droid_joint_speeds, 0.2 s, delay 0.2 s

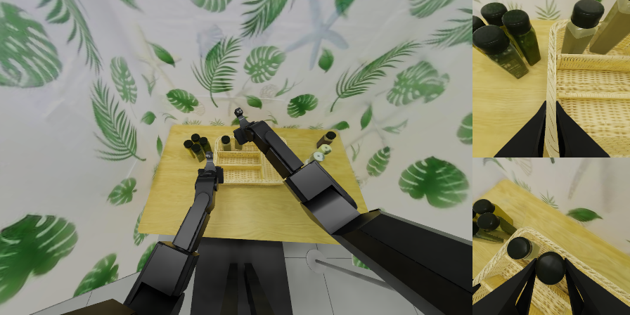R joints -27 4 35 -76 -18 1 55, 630 11 145, 54 37 -75, 57 -82 0, 44. L joints -9 -2 -19 96 0 19 -42, 482 132 71, 71 1 -70, 1 -100 0, 14. Torso joints 19. Base. Camera 217 26 642, 50 0 -87, 0 -100 0

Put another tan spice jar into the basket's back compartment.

[0.00, 0.00, 0.01, 0.07, 0.01, 0.01, -0.08, 0.67, 0.00, 0.00, 0.00, 0.00, 0.00, 0.00, 0.00, 0.93, 0.000, 0.000, 0.000, 0.00]
